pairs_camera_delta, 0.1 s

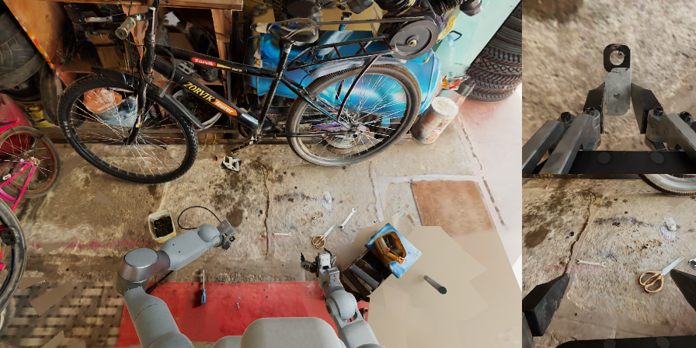R 220 326 1306, -18 -41 90, 98 -15 13, 101. L -162 336 1492, 17 30 94, 69 64 -33, 25. Camera 1521, 2 -49 -87

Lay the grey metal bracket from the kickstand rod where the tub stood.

L: position x=+16 y=+16 z=+0 rotation rx=-0.2 ry=+0.3 rz=+0.7 grip=-25
